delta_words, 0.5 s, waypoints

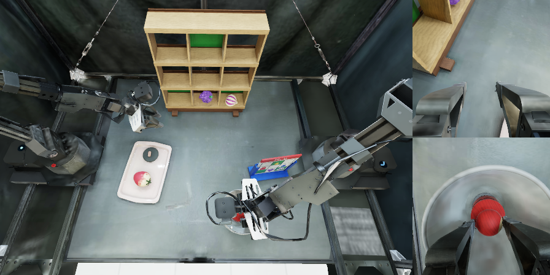R 120 650 76, -23 97 -2, -10 0 100, 33. L -166 645 401, 69 71 13, 29 -11 -95, 38. Camera 723, 1 89 46, 100 -2 0

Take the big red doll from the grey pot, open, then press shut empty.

R left 2 up 59 near 1 tipleft 1 close 33 L right 57 up 10 near 44 tipaway 2 ccw 8 tipleft 2 open 8
